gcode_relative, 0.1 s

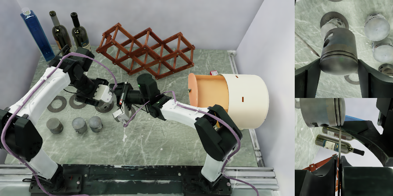R 344 94 204, 21 94 -28, -5 30 95, 2. L 320 173 177, 9 -35 -93, -92 33 -21, 57. Camera -150 -23 944, 52 -3 -85, 0 -100 4

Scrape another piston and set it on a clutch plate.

T1 G91 G1 X0.0 Y0.0 Z0.0 A0.0 B0.0 C0.0 S0.0
T2 G91 G1 X1.4 Y-1.0 Z0.6 A0.2 B-1.0 C-2.6 S16.3
